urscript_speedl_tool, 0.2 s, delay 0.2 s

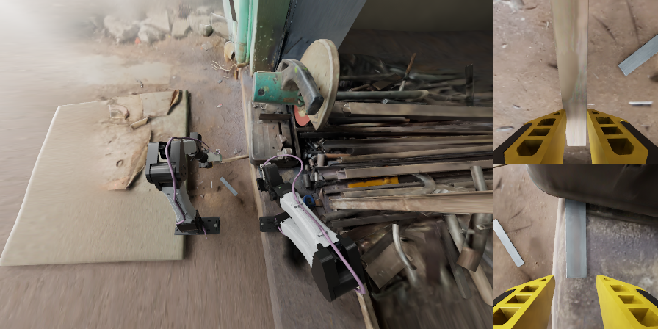R 129 716 178, -9 91 41, 97 -1 22, 44. L -185 812 309, 30 95 3, 12 -1 -99, 21. Camera 886, 4 94 35, 100 -4 0

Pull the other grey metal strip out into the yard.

speedl(in_tool([-0.004, 0.003, 0.022, 0.02, 0.03, 0.00]), a=5) # right
rq_move(135) # right
speedl(in_tool([0.002, -0.001, 0.001, 0.00, 0.00, 0.00]), a=5) # left
rq_move(255) # left
